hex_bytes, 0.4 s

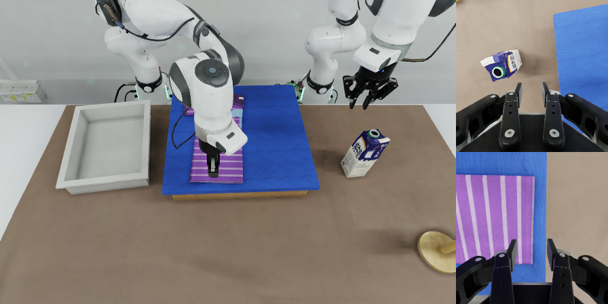R -35 696 438, -1 100 -2, 1 -2 -100, 42. L 378 563 572, 3 100 0, -99 3 12, 34. Camera 882, 1 81 58, 100 -1 0

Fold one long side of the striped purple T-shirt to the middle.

6A975676E7FC8108F7840752ABC8AD80E7FE7819D1
